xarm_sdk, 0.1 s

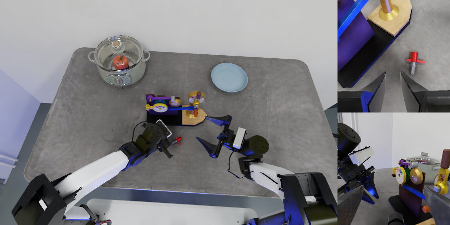R 334 -101 186, 39 92 7, 92 -39 0, 87. L 333 42 86, 55 -38 -74, -71 -68 -19, 20. Camera 67 23 820, 46 1 -89, 5 -100 1
right.set_servo_cartesian([334.4, -101.0, 186.3, 3.8, -86.3, -116.6])
right.set_gripper_position(839)
left.set_servo_cartesian([332.7, 41.9, 86.3, -166.0, -40.2, -55.4])
left.set_gripper_position(192)

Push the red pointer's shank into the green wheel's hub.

right.set_servo_cartesian([334.3, -101.0, 186.3, 4.8, -86.3, -117.6])
right.set_gripper_position(850)
left.set_servo_cartesian([315.2, 38.0, 69.8, -175.3, -38.3, -55.1])
left.set_gripper_position(183)
